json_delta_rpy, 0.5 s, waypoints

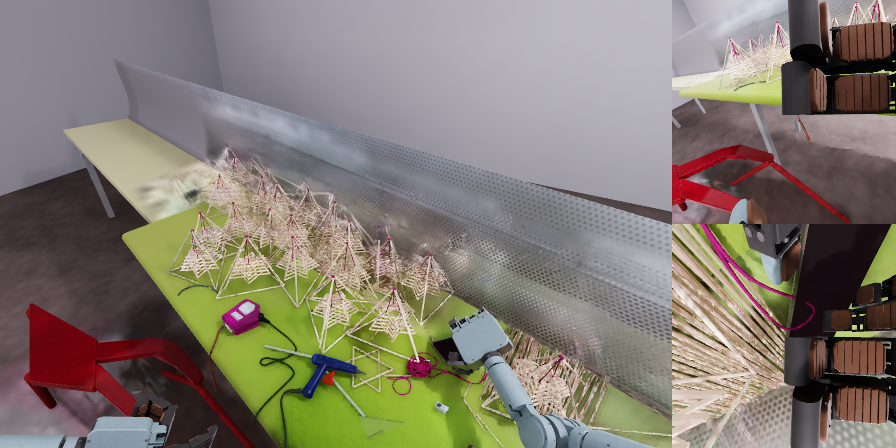R 566 -368 10, 4 -51 -86, -95 23 -18, 51, tips -67 -71 108, -97 -157 118, -54 -128 112, -14 -82 63, 5 -92 53. L 363 359 27, 82 32 -47, 32 -94 -7, 147, tips -81 47 121, -118 210 87, -92 222 82, -12 82 61, 8 92 52. Base. Camera 53 -3 740, 83 0 -55, 0 -100 1

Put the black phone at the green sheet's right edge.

{"right": {"position": {"x": 0.6, "y": 1.0, "z": 40.7}, "rotation": {"roll": -0.1, "pitch": 0.0, "yaw": 0.0}, "grip": 0.31, "thumb": {"thumb_x": -0.2, "thumb_y": 0.1, "thumb_z": 0.1}, "index": {"index_x": 0.1, "index_y": 0.1, "index_z": 0.0}, "middle": {"middle_x": 0.1, "middle_y": 0.2, "middle_z": 0.0}, "ring": {"ring_x": 0.0, "ring_y": 0.5, "ring_z": -1.2}, "little": {"little_x": 0.0, "little_y": 0.1, "little_z": -0.2}}, "left": {"position": {"x": 0.0, "y": 0.1, "z": 0.2}, "rotation": {"roll": 0.0, "pitch": 0.1, "yaw": -0.1}, "thumb": {"thumb_x": 0.2, "thumb_y": -0.2, "thumb_z": 0.0}, "middle": {"middle_x": -0.1, "middle_y": 0.2, "middle_z": -0.2}, "ring": {"ring_x": 0.0, "ring_y": 0.2, "ring_z": 0.5}, "little": {"little_x": 0.0, "little_y": 0.1, "little_z": 0.3}}}
